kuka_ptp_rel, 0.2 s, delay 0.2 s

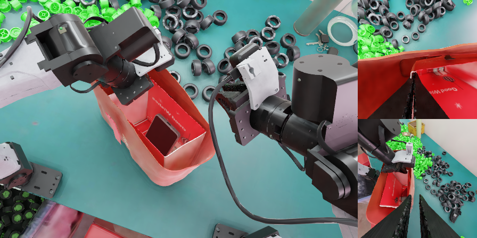R joints 39 77 104 -71 -13 -11, 225 -75 388, 40 62 -67, 83 -56 -2, 18. L joints -42 85 89 -69 3 -4, 247 78 249, 28 -32 -91, -64 -76 7, 3. Camera 5 1 853, 31 -4 -95, 30 -95 13

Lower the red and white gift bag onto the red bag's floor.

R: PTP_REL {A1 -0.32, A2 -0.01, A3 -0.04, A4 0.12, A5 -0.37, A6 0.00}
R: GRIP(18.2)
L: PTP_REL {A1 0.11, A2 -0.02, A3 0.15, A4 -0.34, A5 -0.62, A6 0.59}
L: GRIP(0.0)
